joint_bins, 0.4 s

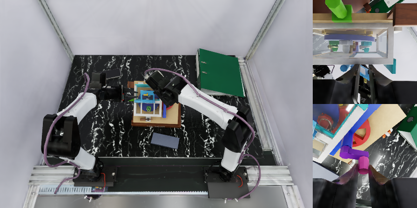R joints 50 103 97 -61 27 5, 305 -55 198, 57 -3 -82, 52 -76 39, 18. L joints -7 89 56 -20 43 -95, 345 125 181, 37 -73 -58, 82 -3 57, 16. Camera -178 10 968, 51 1 -86, 0 -100 -1

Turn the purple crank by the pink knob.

127 124 123 130 127 152 7 128 128 128 128 128 128 47
